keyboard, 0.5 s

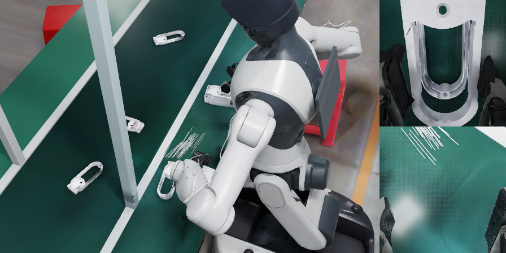R 161 1515 1401, -77 52 -37, -36 13 93, 88. L 34 1596 991, 18 91 37, 89 0 -45, 62. Camera 1670, 0 78 63, 100 0 0

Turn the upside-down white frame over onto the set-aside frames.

R> a8 r8 s32 k2 q9 j7 L> d7 r29 w59 i1 e3 l1 x40
